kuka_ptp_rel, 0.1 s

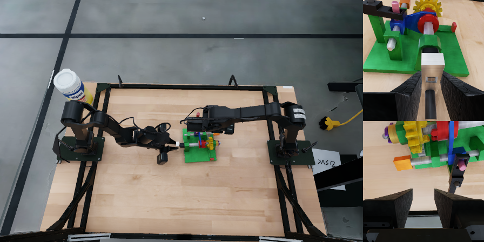R joints -3 111 89 -69 23 92, 86 -108 122, 38 -4 -92, 9 100 -1, 31. L joints 3 104 29 45 -1 -5, 10 50 55, 3 -86 -50, -99 -8 9, 20. Camera -290 17 1021, 41 1 -91, 1 -100 0

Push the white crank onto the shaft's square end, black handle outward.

R: GRIP(31.6)
L: PTP_REL {A1 0.08, A2 0.03, A3 0.17, A4 -0.20, A5 0.09, A6 0.04}
L: GRIP(16.7)
